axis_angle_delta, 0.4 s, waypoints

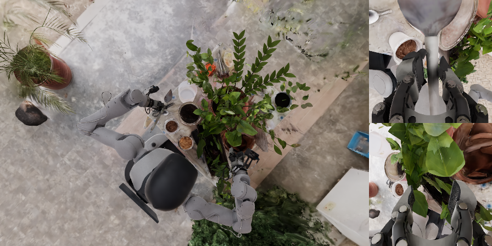R 382 -202 435, 54 43 -72, 21 -90 -37, 58. L 291 291 264, 35 -57 -74, 54 -52 66, 18. Camera 272 90 1388, 3 3 -100, 68 -73 0

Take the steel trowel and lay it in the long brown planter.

right position: -5.1 9.1 3.7; rotation: 0.64 0.77 0.02 17.2; gripper: 5.6
left position: 1.6 -3.2 10.3; rotation: -0.68 -0.57 0.47 11.0; gripper: 0.0
